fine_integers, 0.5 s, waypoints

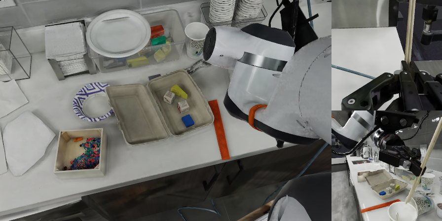R 304 -429 260, -29 -88 -37, -95 31 0, 8. Camera 86 132 802, 45 -22 -86, -45 -89 0
30445,-42871,26041,11936,-16546,8154,797

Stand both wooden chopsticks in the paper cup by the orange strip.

30901,-41286,18296,11952,-16521,8132,0
